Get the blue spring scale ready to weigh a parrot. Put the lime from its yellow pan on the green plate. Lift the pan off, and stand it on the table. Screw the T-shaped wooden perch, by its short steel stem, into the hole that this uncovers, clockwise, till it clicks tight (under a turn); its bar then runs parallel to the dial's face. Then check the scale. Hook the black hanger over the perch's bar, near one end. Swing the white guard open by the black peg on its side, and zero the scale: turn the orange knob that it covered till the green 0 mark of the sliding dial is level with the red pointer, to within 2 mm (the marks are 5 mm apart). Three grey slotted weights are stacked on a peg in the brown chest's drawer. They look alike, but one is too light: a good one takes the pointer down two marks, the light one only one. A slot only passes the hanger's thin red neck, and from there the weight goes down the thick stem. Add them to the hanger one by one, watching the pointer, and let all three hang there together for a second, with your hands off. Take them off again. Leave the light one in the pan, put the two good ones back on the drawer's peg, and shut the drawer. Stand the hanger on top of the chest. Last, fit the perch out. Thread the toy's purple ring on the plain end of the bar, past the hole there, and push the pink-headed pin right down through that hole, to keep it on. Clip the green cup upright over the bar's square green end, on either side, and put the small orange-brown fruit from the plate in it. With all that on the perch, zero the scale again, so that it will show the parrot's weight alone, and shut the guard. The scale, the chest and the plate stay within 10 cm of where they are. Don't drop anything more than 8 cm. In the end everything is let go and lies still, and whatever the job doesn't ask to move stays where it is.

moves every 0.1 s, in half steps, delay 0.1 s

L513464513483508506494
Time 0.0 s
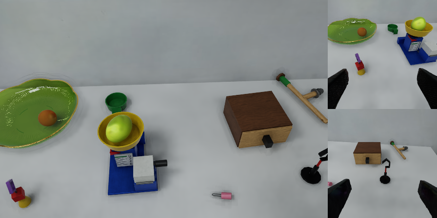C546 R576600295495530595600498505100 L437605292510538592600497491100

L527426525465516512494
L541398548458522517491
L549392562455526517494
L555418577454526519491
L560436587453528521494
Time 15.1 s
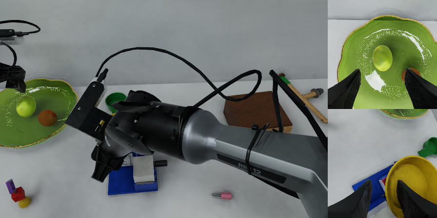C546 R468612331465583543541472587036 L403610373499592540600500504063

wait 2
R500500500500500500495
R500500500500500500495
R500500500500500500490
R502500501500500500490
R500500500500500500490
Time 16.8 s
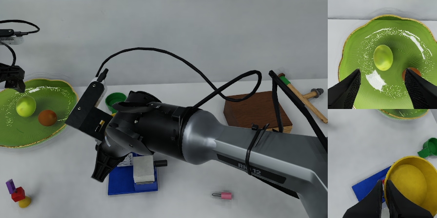C546 R468612331465583544541472587005 L403610373499592540600500504063

R504480500498500499505 L522490483501500498500
R505462503 L542478464503502495500
R507446504 L559472451507502492500
R507452504 L548478470506502494500
R525464524 L554480472507502492500
R543476544 L558478465508502491500
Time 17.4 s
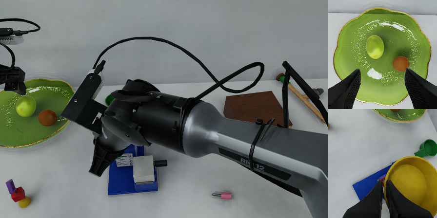C546 R468608331466583543540472587005 L409604365500591541600498504063

R557480561 L569474455509502489500
R544484547 L552480471508502491500
R544490547 L552482471508500491500
R547494551 L556482464508500491500
R557498561 L567478454509500489500
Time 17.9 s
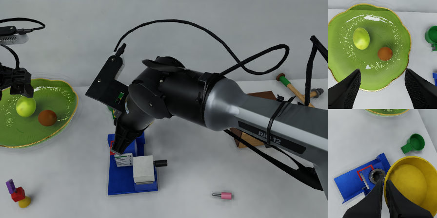C546 R477606341466584543540472587005 L418599357504589545600494502063

R545496550 L553484466506500490500
R545502550503500502500 L550492462505498487500
R546510553 L553500454505496484500
R554516562 L562502442506494482500
R543514549 L550500460504496486500
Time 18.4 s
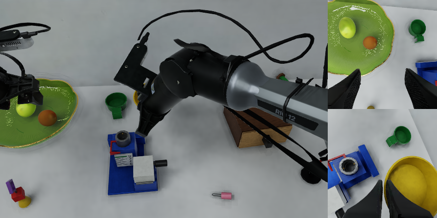C546 R486607352466583544540471587005 L428596347510587548599487503063

R539532544 L545510459502492485500
R537548543 L545520452501490482500
R541560548 L551528437499488478500
R533546538 L540522456499490483500
R529550533 L537526457499488483495
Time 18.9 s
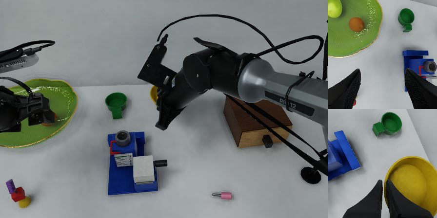C546 R495615361466583544540471587005 L437598335516586548597478509063

R526558534 L536532451498486480495
R530570539 L541540438497484477495
R527556530 L531530456497488482500
R518538517 L533530457497488482495
R508524510 L534534450496486479500
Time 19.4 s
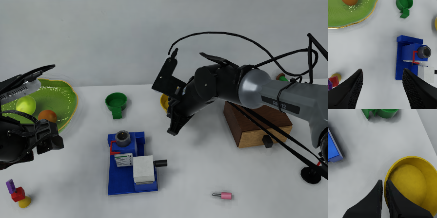C546 R499627366466583543540471587005 L443604324521586547593467518056

R503518507 L537540441496486479500
R503516507 L529532455497488482500
R504510505 L526526464498490485500
R505506503 L523522469497490486500
R505502503 L523522469495490488500
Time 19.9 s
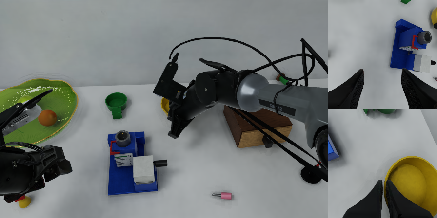C546 R499630367465583544540471587005 L449610314527584547587458526053

R505502503 L518520473497492489500
R505502503 L515518479498492492500
R505502503 L513514482498494492500
R505502503 L511512486499496495500
R504500505 L511512486499496495500
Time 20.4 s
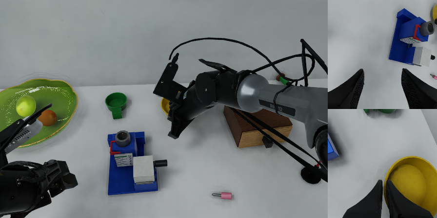C546 R499630367465583544540471587005 L451612309529584546583454530053

R504500505 L511512486499496495500
R504500505 L511512486499494495500
R503500502 L508510491499496495500
R503500502 L505508496
L504506498
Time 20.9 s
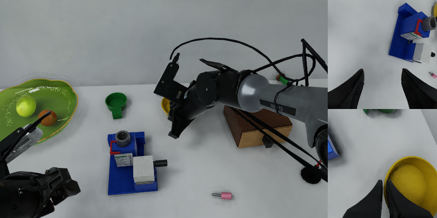C546 R500630367465583544540471587005 L453614306531583546581452533053

L503506499
R502500504 L500506500
L500506500
L500506500
L500506500
L500506500
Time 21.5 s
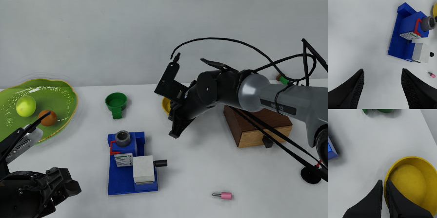C546 R500630367465583544540471587005 L453614306531583546581451533053

L500504500
hold
L500504500
L501504498
L501504498
L500504500
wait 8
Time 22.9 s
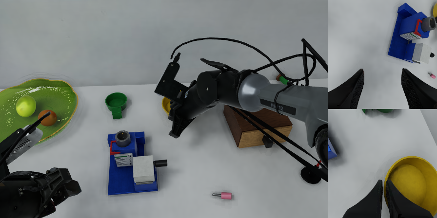C546 R500630367465583544541471587005 L453614307531583547581451533053

hold
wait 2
R501500498500500500522
R501500498500500500522
R501500498500500500514
hold
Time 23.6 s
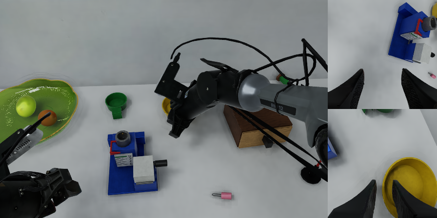C546 R500630367465583544541471587023 L453614306531583547581451533053

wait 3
R516464484
R534426469499502497500
R570408476501504491500
R599408489500506484500
R629428509501510475506
